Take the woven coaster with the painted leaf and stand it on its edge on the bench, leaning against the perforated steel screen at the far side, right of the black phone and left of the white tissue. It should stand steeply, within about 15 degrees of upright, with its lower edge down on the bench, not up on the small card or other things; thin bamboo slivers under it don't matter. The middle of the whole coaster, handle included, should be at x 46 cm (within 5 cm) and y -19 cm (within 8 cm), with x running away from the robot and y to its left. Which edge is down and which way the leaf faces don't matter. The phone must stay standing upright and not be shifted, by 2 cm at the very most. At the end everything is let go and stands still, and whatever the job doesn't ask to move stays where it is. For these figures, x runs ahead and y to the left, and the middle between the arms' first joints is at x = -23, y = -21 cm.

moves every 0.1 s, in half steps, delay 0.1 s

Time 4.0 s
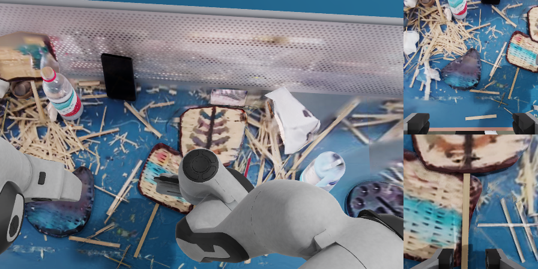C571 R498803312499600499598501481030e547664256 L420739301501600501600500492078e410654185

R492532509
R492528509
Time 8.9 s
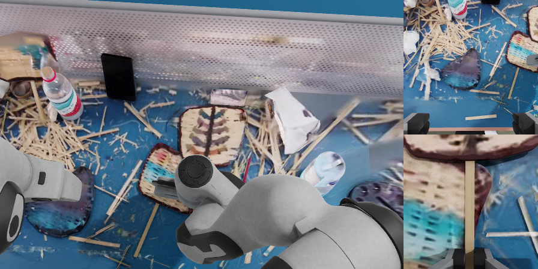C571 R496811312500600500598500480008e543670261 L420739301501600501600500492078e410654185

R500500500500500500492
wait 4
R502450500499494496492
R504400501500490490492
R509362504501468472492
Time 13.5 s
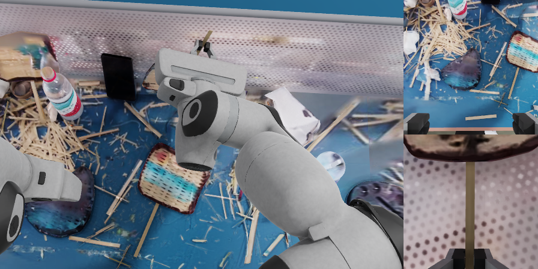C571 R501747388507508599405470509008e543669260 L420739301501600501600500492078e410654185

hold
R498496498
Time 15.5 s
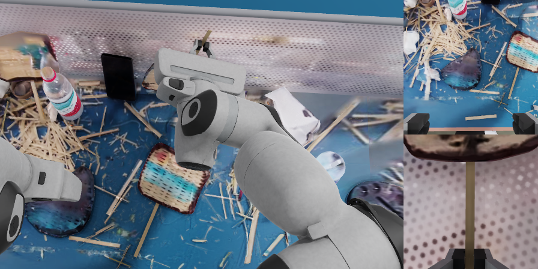C571 R501748388507509599405470509008e542669260 L420739301501600501600500492078e410654185

R497534508
R497534508
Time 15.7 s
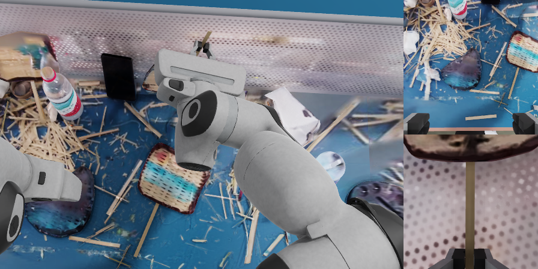C571 R501749388507509599405470509008e542670261 L420739301501600501600500492078e410654185

R496534509
R500500500500500500492
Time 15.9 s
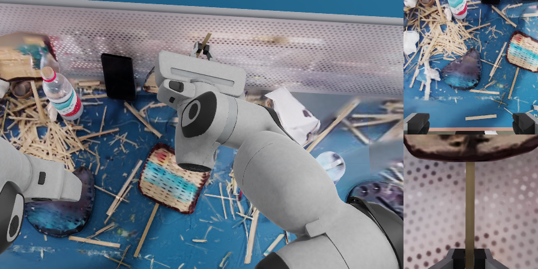C571 R501750388507510599405471509008e542670261 L420739301501600501600500492078e410654185

hold
hold
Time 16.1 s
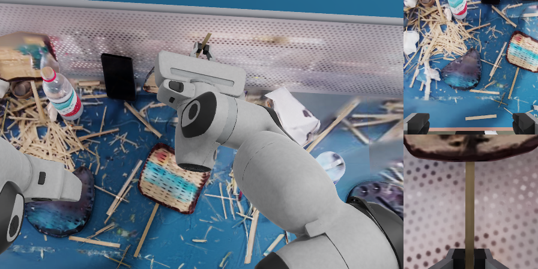C571 R501750388507510599405471509008e542670261 L420739301501600501600500492078e410654185

hold
R501500508
R501500516
R501500516500500500520
R501500516500500500520
R503502515500500500519
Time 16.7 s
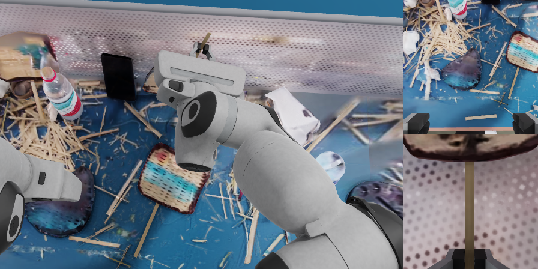C571 R500750388506510599405470509018e542670261 L420739301501600501600500492078e410654185

R503504515
R504506513
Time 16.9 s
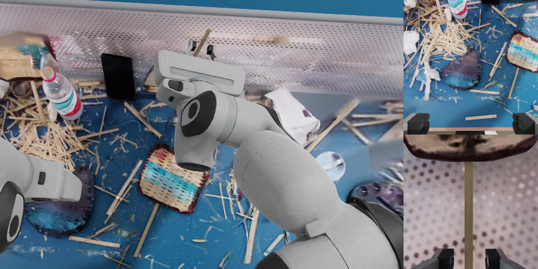C571 R500750388506510599405470509028e542670261 L420739301501600501600500492078e410654185

R504506513
R500506510
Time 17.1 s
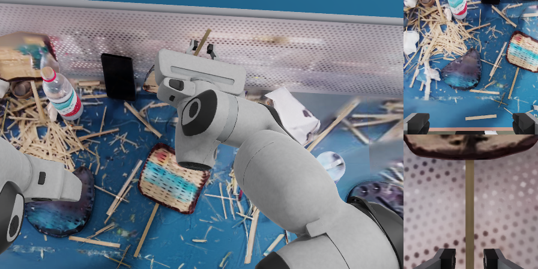C571 R501749389507510599405470509026e542670261 L420739301501600501600500492078e410654185

R499508508
R502504476500500498540
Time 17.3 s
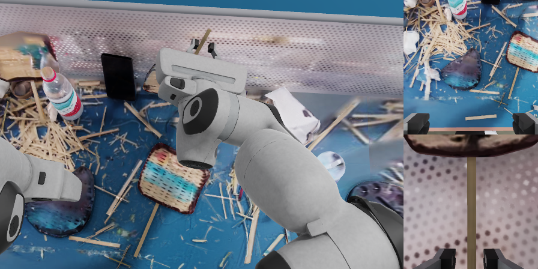C571 R501749389507510599405470509026e542670262 L420739301501600501600500492078e410654185

R508500445500500498540
R514492419500500500538
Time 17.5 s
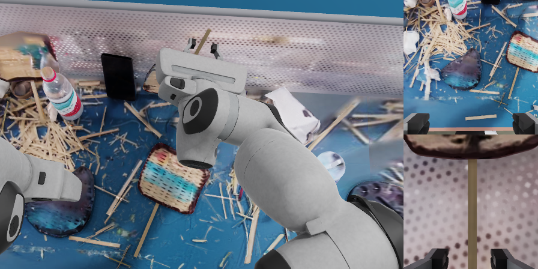C571 R501750389507510599405471509051e542670262 L420739301501600501600500492078e410654185

R532482400502500500516
R548472389504500501505
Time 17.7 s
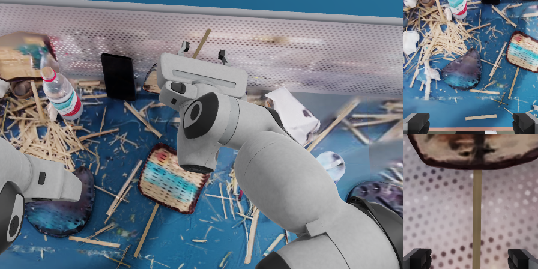C571 R502752386507511599405472509075e543669260 L420739301501600501600500492078e410654185

R558466390
R553470408503502505500
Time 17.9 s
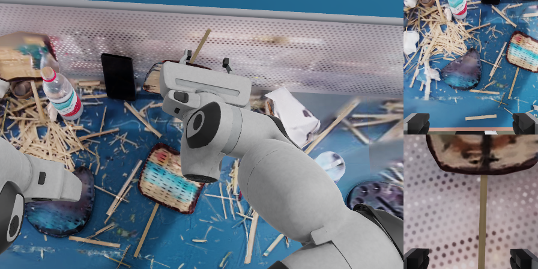C571 R504751381506511599404473509077e544666257 L420739301501600501600500492078e410654185

R554472422503502507500
R552476436505502507500
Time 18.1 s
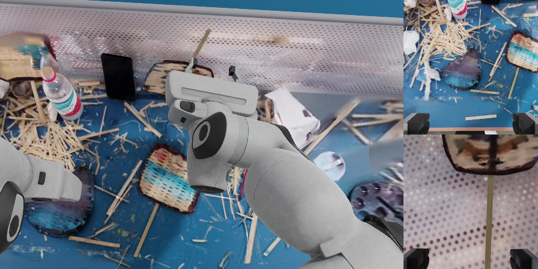C571 R507750375506511599404474509077e546663253 L420739301501600501600500492078e410654185

R552480446505502507500
R547484452505502507500
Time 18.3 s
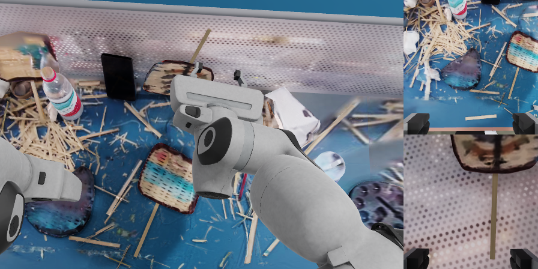C571 R510749373506511599404473509077e547661251 L420739301501600501600500492078e410654185

R542486457505502507500
R536484460505500507500
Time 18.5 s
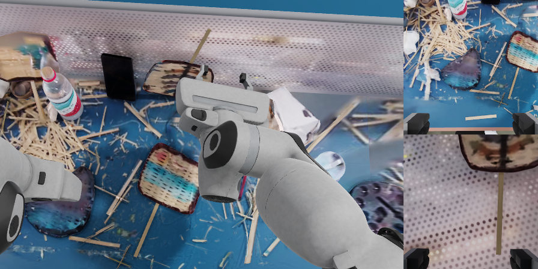C571 R513749371507511599404473509077e548659249 L420739301501600501600500492078e410654185

R531484461505500507500
R529484462505502507500
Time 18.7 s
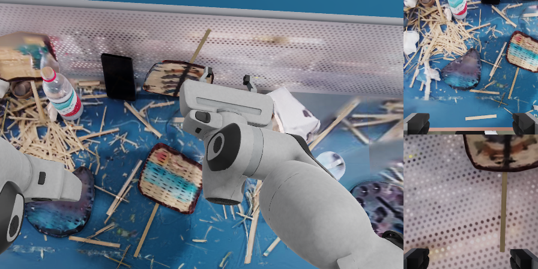C571 R515748370506511599404473509077e549659248 L420739301501600501600500492078e410654185

R529484462503502507500
R527484464505502507500
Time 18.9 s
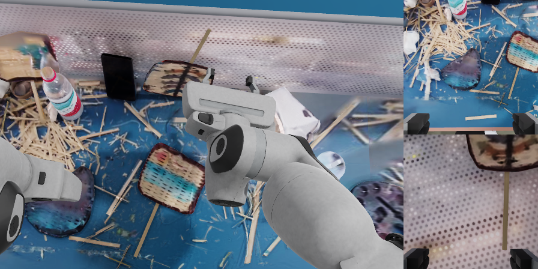C571 R516748369507511599404473509077e549658247 L420739301501600501600500492078e410654185

R522486467505500507500
R519486471505500507500
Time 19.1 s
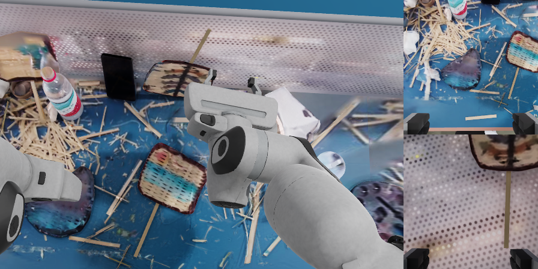C571 R517748368507511599404473509077e550658247 L420739301501600501600500492078e410654185

R515488472505500505500
R513488474503502505500
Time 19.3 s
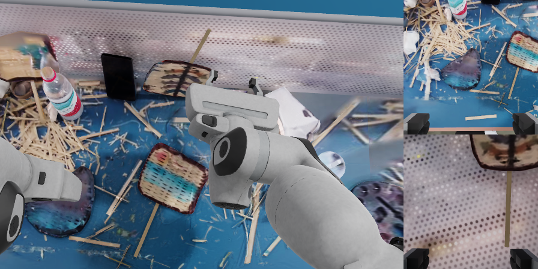C571 R517748368506511599404473509077e550657246 L420739301501600501600500492078e410654185

R512488476503502507500
R512486476503502507500
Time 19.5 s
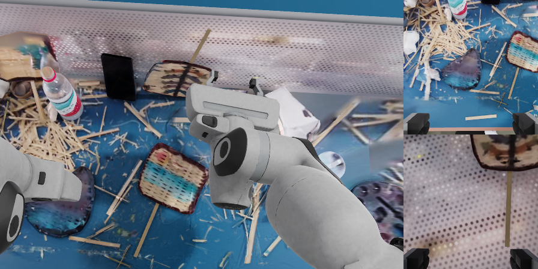C571 R518748368506511599404473509077e550657246 L420739301501600501600500492078e410654185

R510488477503502505500
R509490481
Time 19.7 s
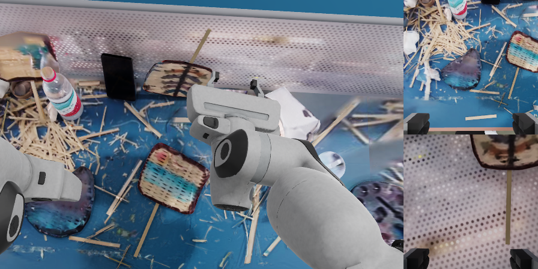C571 R518747367507511599405472509077e551657245 L420739301501600501600500492078e410654185

R504494489
R499498496
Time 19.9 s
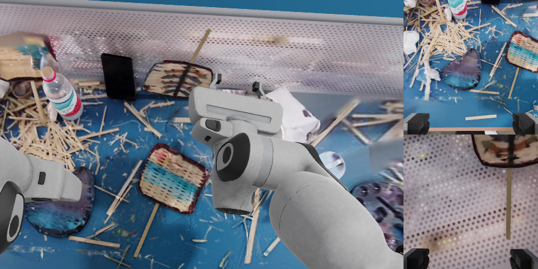C571 R519746365507510599405471510077e551656243 L420739301501600501600500492078e410654185

R496502501
R495504505
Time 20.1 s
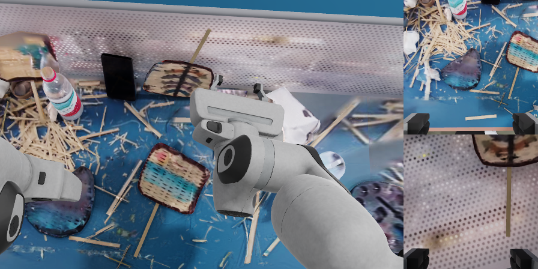C571 R520746364507510599405471510077e552655242 L420739301501600501600500492078e410654185

R495504505
R495506505
R495506505
R497506506
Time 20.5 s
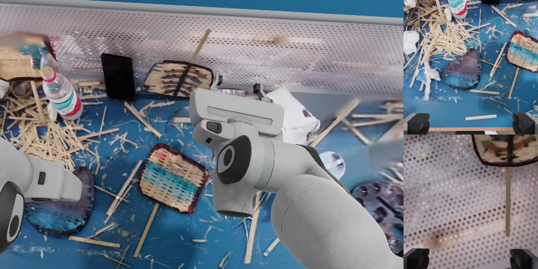C571 R520746364507510599405471509077e552655242 L420739301501600501600500492078e410654185

R497506506
R499506506
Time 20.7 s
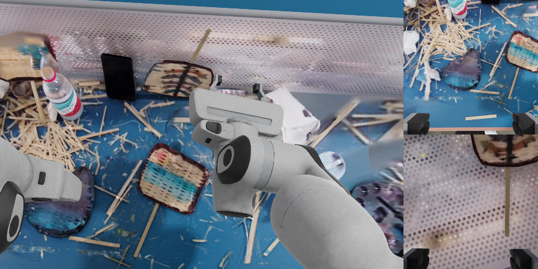C571 R519746364507510599405471509077e551655242 L420739301501600501600500492078e410654185

R499506506
R499504506
R499502506
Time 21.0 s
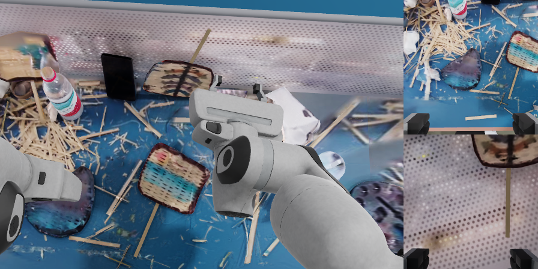C571 R519746364507510599405471509077e551655243 L420739301501600501600500492078e410654185

R499500506
R499498504
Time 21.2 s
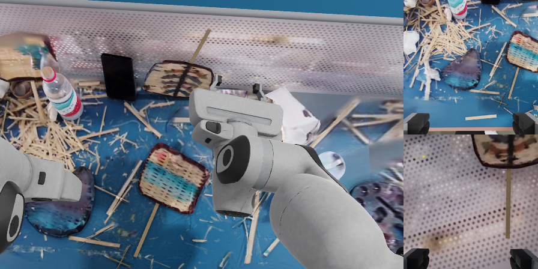C571 R519747364507510599405471509077e551656243 L420739301501600501600500492078e410654185

hold
hold
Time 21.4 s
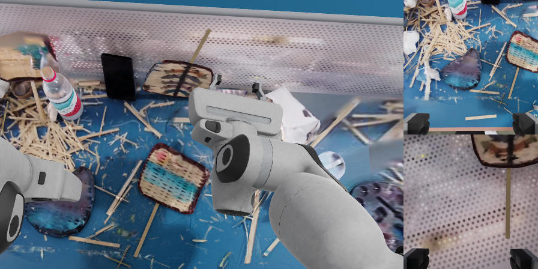C571 R519746365507509599405471509077e551656243 L420739301501600501600500492078e410654185

hold
hold
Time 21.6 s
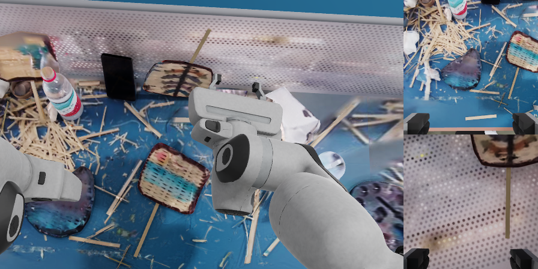C571 R519746365507509599405471509077e551656243 L420739301501600501600500492078e410654185

hold
hold
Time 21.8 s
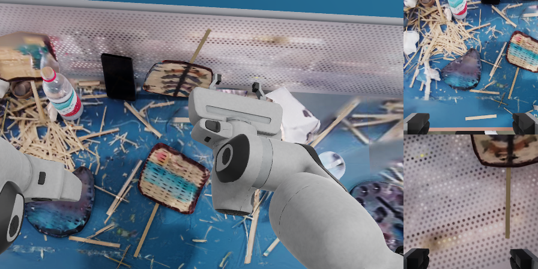C571 R519746365507509599405471509077e551656243 L420739301501600501600500492078e410654185

hold
hold
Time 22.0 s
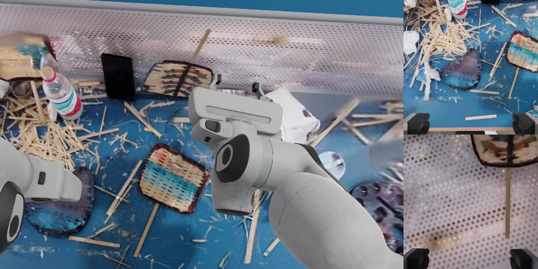C571 R519746365507509599405471509077e551656243 L420739301501600501600500492078e410654185

hold
hold
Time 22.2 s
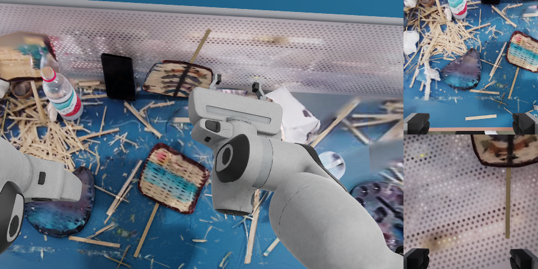C571 R519746365507509599405471509077e551656243 L420739301501600501600500492078e410654185

hold
hold
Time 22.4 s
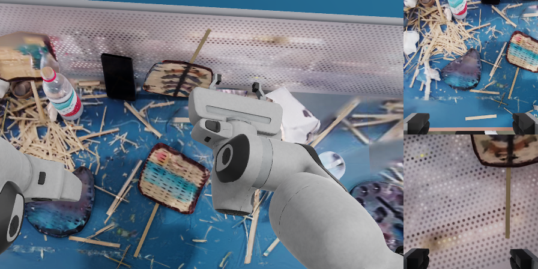C571 R519746365507509599405471509077e551656243 L420739301501600501600500492078e410654185

hold
hold
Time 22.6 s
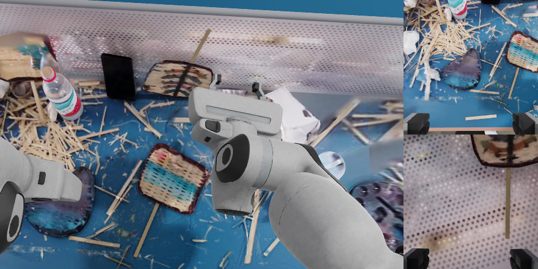C571 R519746365507509599405471509077e551656243 L420739301501600501600500492078e410654185

done
